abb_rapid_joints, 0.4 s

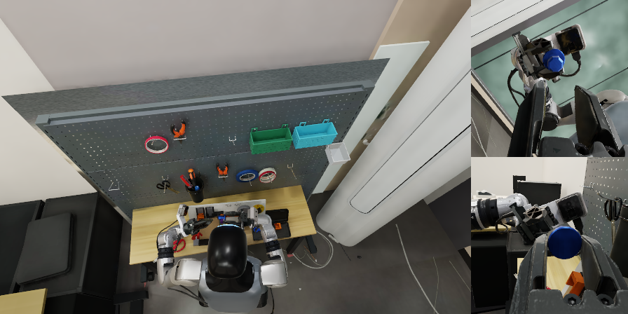R joints -22 -11 10 -4 26 7 72, 230 37 321, -1 98 19, 100 0 4, 25. L joints -7 36 16 -6 -68 65 -69, 216 101 309, 24 -93 28, -59 9 80, 25. Camera -149 -17 1328, 57 2 -82, 4 -100 0
T_ROB_R: MoveAbsJ [-21.6,-10.8,10.1,-3.5,25.8,6.6,71.8], vmax, fine, tool0;
T_ROB_R: g_MoveTo 25.2;
T_ROB_L: MoveAbsJ [-6.8,35.6,16.2,-5.9,-67.6,64.6,-68.7], vmax, fine, tool0;
T_ROB_L: g_MoveTo 25.2;

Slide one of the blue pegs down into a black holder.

T_ROB_R: MoveAbsJ [-21.7,-10.6,10.2,-3.4,26.0,6.6,71.8], vmax, fine, tool0;
T_ROB_R: g_MoveTo 13.8;
T_ROB_L: MoveAbsJ [-8.3,32.0,18.5,-7.5,-74.5,71.8,-57.5], vmax, fine, tool0;
T_ROB_L: g_MoveTo 25.8;
